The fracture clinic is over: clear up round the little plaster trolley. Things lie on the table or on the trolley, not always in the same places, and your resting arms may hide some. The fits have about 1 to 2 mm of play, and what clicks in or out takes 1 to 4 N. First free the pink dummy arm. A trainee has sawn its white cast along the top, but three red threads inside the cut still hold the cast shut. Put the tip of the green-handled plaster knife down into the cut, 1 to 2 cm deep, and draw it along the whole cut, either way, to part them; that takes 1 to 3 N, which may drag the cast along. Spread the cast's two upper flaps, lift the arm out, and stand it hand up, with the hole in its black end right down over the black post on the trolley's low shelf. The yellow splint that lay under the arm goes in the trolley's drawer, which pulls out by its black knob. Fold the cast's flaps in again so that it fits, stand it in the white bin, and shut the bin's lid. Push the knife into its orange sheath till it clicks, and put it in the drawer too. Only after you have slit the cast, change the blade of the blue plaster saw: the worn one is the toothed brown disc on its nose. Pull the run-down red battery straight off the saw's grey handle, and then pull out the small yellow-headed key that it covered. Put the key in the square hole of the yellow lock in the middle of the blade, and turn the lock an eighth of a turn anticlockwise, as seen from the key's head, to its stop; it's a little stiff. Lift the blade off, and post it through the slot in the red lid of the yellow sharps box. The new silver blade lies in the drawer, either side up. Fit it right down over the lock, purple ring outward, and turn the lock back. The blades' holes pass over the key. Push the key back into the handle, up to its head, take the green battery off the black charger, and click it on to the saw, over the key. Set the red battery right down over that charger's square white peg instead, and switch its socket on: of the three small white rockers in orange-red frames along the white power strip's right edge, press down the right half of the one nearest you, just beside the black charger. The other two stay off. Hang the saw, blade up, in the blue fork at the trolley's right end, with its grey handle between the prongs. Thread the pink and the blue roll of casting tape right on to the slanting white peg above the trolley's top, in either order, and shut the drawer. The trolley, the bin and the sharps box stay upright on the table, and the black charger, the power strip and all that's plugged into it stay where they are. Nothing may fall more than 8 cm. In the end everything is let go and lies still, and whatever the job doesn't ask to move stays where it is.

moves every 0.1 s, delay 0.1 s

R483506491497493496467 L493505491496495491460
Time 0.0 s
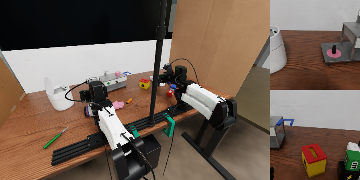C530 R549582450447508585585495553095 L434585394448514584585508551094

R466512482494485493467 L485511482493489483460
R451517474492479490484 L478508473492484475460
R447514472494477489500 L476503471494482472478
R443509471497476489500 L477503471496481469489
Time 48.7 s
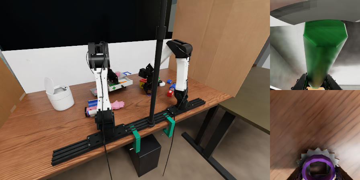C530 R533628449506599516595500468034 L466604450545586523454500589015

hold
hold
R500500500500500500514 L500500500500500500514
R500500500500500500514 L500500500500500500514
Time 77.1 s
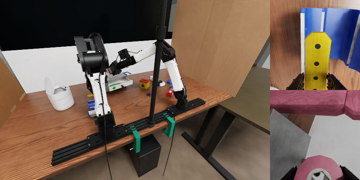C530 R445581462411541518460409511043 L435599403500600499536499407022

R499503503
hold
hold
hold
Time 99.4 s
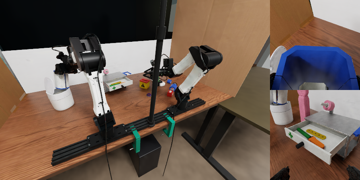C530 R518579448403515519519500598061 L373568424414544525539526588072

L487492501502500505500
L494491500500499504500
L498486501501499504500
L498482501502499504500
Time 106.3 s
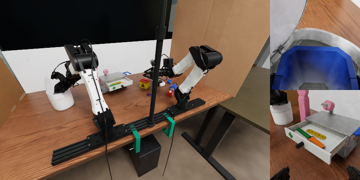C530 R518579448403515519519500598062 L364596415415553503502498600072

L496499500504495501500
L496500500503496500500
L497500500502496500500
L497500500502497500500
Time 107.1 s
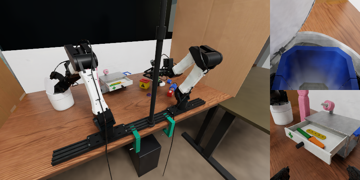C530 R518579448403515519519500598062 L363596415415553501497493600072

hold
L500501500499500500514
L501501500499500500513
L501502500499500500507
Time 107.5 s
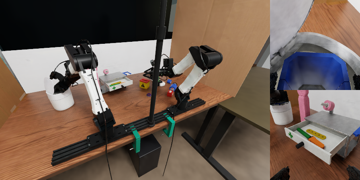C530 R518579448403515519519500598062 L363595415415552501496492600080

L501503499
L501503499
L501502499
R487504496492505497473 L516490500
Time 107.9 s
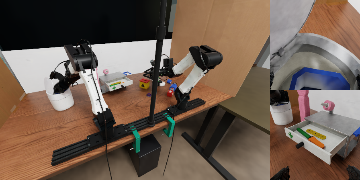C530 R518579448403515519519500598062 L362595415415552501496492600084

R475509493484511494473 L530479500499501499500
R463510492479519489486 L544471487499504499500
R458509498478527486500 L552464478502506501500
R454508504482535483500 L551466460502509501500
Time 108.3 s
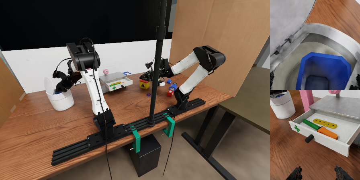C530 R509585441407531519525516595035 L371592412416555500498497600084

R454511509486541481500 L547474451501511500500
R452517510495546480500 L531478450497519497460
R451518510503549480500 L514478451495526495460
R460513512511544486500 L483480473494529494460
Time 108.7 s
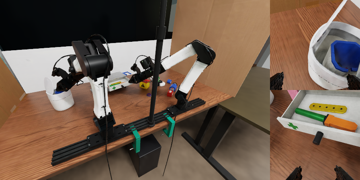C530 R489593435427558536554518582035 L383582395416554507505495600054

R471504514516538493500 L464485500493532494460
R489496516514527499500 L451490526494531494467
R498492513509517501500 L447489537496529496489
R498505517506511502500 L457489536498524498500
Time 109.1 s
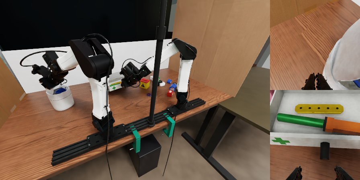C530 R479598436449561561578502563035 L367577389422560519523500597000

R491521520504506502500 L467489529499519499500
R493523515502504500500 L485490520500514500500
R501517510501503497500 L496491514501510500500
R502505504 L501499521501508500500
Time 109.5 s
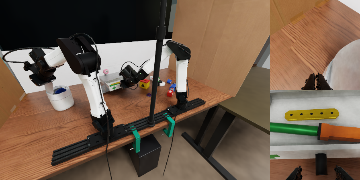C530 R477602440451558566581502558035 L356575395426562527536502593000

R501502503 L499505532502506500500
R501502503 L500506528502505500500
R501502502 L503501521502505501500
R501502502 L502492511503503502500
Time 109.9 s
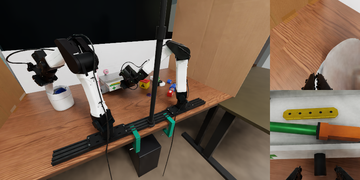C530 R477602440452558566581502558035 L355579401429563530540502592000

R501502502 L502491508503502502500
L502492507502502501500
L502492507502502501500
L501492506502502501500
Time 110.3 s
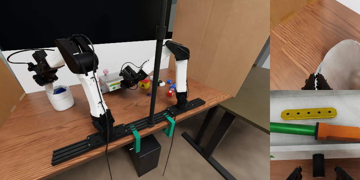C530 R477603441453557567582501557035 L355579402428563530540501592000

L502493506
L502495505
L502496503
L501497501
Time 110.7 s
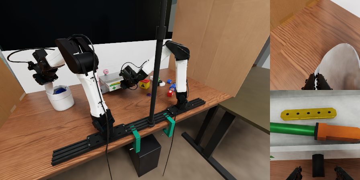C530 R477603441453557567582500557035 L355577403428562531541501591000

L501498501
L501498501
hold
hold
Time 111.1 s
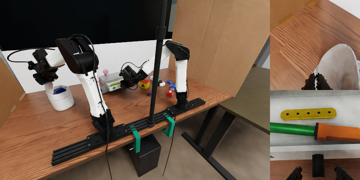C530 R477603441453557567582500557035 L355577403428562532541501591000

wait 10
R497504505 L506499504500498501500
R493507510 L512500510500496500500
R487506518 L516504516500496500500
R480500522 L516509517500496500500
R473490525500498503500 L514516516499496500500
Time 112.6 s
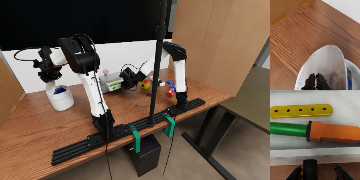C530 R477607445456559568583498556035 L359576409428561534542499591000

R471486526500498504500 L513523516499496499500
R471486526500498504500 L513533514497496498500
R471486526501498503500 L512542512497495498500
R471487526501498503500 L509550508496495497500
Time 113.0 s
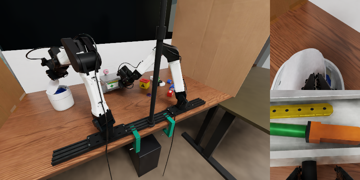C530 R470607454456559568583499556035 L364576418427557536543497590000

R472488526500497502500 L508558504494495495500
R475488523500497502500 L505557499493496495500
R478488519500498503500 L504551497494496496500
R483489511500498503500 L502543494494496496500
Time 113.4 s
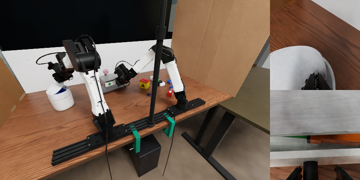C530 R464607462455559568583498556035 L367583422426557536542497591000

R487489505500498503500 L502538493494497496500
R490489502500498502500 L501523492494497496500
R491489501 L501510491494497496500
R491489501500499503500 L500502492495497497500
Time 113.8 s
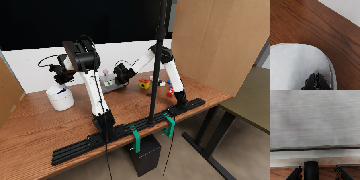C530 R462607464455559567583498556035 L368587422427560534541497591000

R491490501500499503500 L496488496498498500500
R492491501 L495490497499498501500
R495494501 L496495496499498502500
R496495501 L497498496
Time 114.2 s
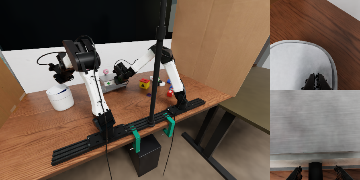C530 R461605464454558567582499557035 L368585422429562533540498591000

R497495501 L498499495
R497496501 L497499495499498501500
R497496501 L497500495499498501500
R497496501 L498500496
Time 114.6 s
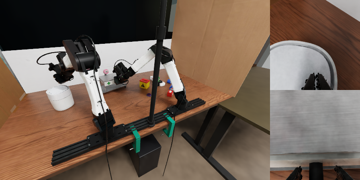C530 R461605464454559567582499557035 L368585422429562532540499592000

R497496501 L499500497
R497496501 L500500498
R497496501
R497496501 L500502499
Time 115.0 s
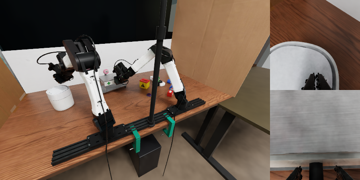C530 R461605464454559567582499557035 L367585421428561531539499592000

R497496501 L500502499
R497496501 L501502500
R497496501 L501502500
R497496501 L501502500
R497496501 L500502499
R497496501 L500502499
R497496501 L501502500
R497496501 L501502500
R497496501 L501502500
R497496501 L501502500
R497496501 L501502500
R497496501 L500502500
R497496501
R497496501
R497496501
R507485486
R517475471
R544475470497507500500
R569479473495514498500
R583492484493520498500
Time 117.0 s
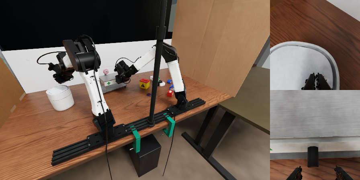C530 R468600459456561566583499556035 L367585421428561531539499592000

R588504490491524498500
R590510494490526498528
R592510498490528498528
R592508497490528500514
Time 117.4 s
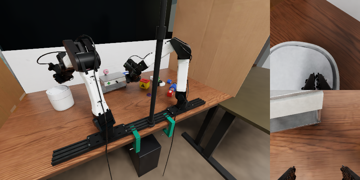C530 R494600455474570566593499538055 L367585421428561531539499592000

R591509496491528501500
R591510495490528501500
R589513493489527501500
R588514491489526502500
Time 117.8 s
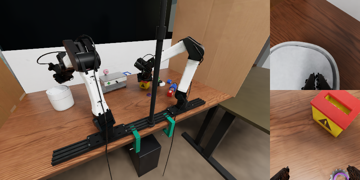C530 R522601457494578563600500509062 L367585421427561531539500592000

R587516488488525502500
R586517487487525502500
R584518486486524502500
R583519484486523503500
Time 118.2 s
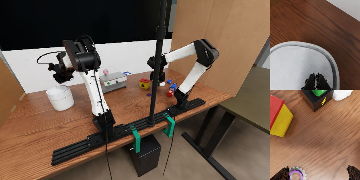C530 R551602458510584553597502478062 L367585421427561531539500592000

R581520482486521503500
R565520481487515502500
R549519480487509502500
R525518481490502501500
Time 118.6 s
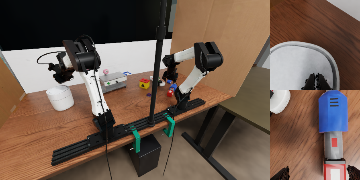C530 R577603458520590540586503449062 L367585421428561531539500592000

R509516483492498500500
R502525488494496500500
R505534492494497499500
R506532489493498499500
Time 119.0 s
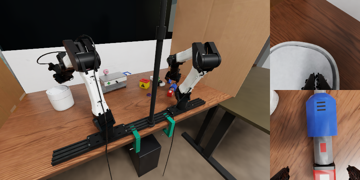C530 R581606458519591538585504448062 L367585421428561531539500592000

R504525484493498499500
R502516485495498499500
R502514485495499499500
R502514485495499499500
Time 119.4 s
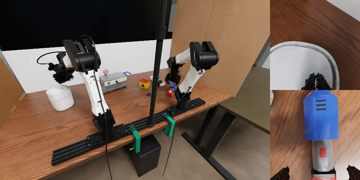C530 R582609459519591536586503449062 L367585421428561531539500592000

R502514485495499499500
R502510488497499499500
R501504494
R501501498
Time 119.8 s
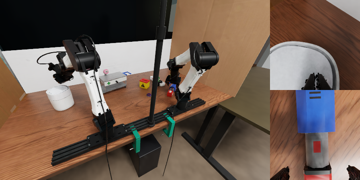C530 R582613455519593532586500449062 L367585421428561531539500592000

hold
hold
hold
hold
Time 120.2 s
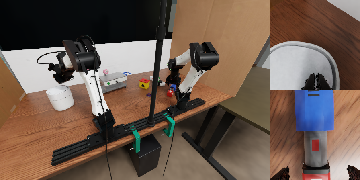C530 R582613455519593532586500450062 L367585421428561531539500592000

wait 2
R502501504
R503502509
R504509509
R503514508
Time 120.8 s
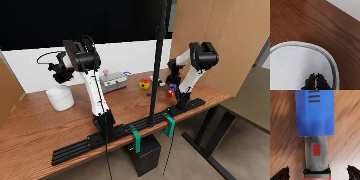C530 R583613457519592534586501449062 L367585421428561531539500592000

R503519507
R503524504496499500500
R503525503496499500500
R502524502496499501500
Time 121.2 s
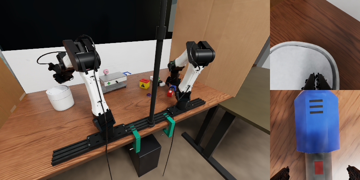C530 R585618461520591535586501449062 L367585421428561531539500592000

R502521501497499501500
R501519501497499501500
R500513499497499501500
R499509498497499501500
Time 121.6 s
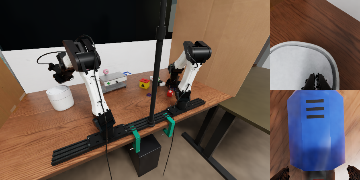C530 R586624462520592535586501449062 L367585421428561531539500592000

R499505498
R498505498
R498505498
R498505498
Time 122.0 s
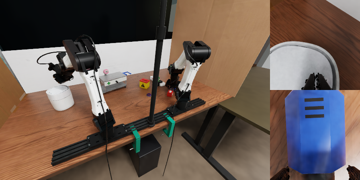C530 R586624462520592534586500449062 L367585421428561531539500592000

R498504499
R499502499
hold
hold
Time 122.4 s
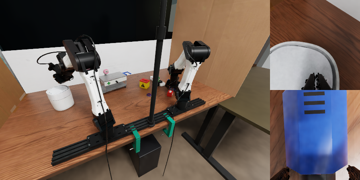C530 R586625462519593533586500450062 L367585421428561531539500592000

hold
R500500500500500500460
R500500500500500500460
R500500500500500500480
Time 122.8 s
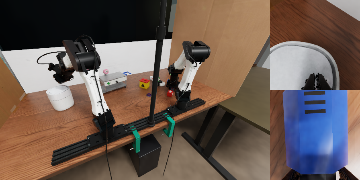C530 R586625462519593533586500450038 L367585421428562531539500592000

R500500500500500499488
R500500500500500499488
R500500500500500499488
R500487506503500500490 L521499503507503495540
R500474513506500500490 L542499506515506491540
R500462512506500500490 L564494508525509485540
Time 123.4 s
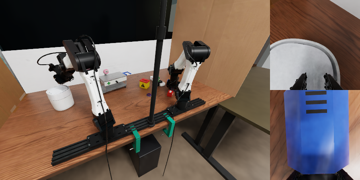C530 R586625461519593532586500450034 L370588420430564532540498592028

R500451515508500500490 L576479514533511482540
R497436518510500499490 L582473516535512478532
R494425517510500499490 L585478517534512474512
R483419512507495500490 L586483516531513470500
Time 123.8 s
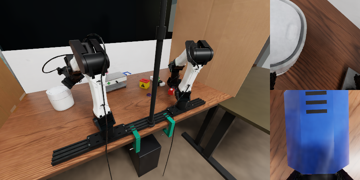C530 R585617457518595526587497450034 L392587422446563556546467582079

R474418508506491501490 L587486515528514467500
R455434506504480504490 L587485513525514465500
R440450504503471507490 L588484512522515463500
R429464499499465509490 L589484511518516462500
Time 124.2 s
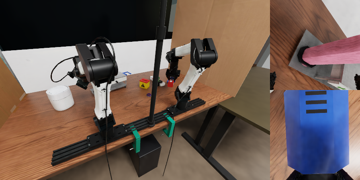C530 R576599455514596523593495464034 L419585427475558577541434563080

R426469495496462510490 L589485510515516461500
R424471494495461511490 L589486508511517460500
R422471493495460512490 L588486505508517459500
R421470491494459513490 L588486503503518459500
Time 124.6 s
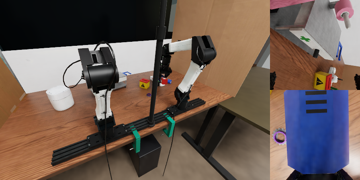C530 R554593450499599514600501504034 L446583431510549587522414546080

R420470488493459513490 L588487502499519459500
R419470486492458513490 L573488500497516465500
R418471484491458514490 L558493498495513470500
R417471483491458516490 L539502504494508479500
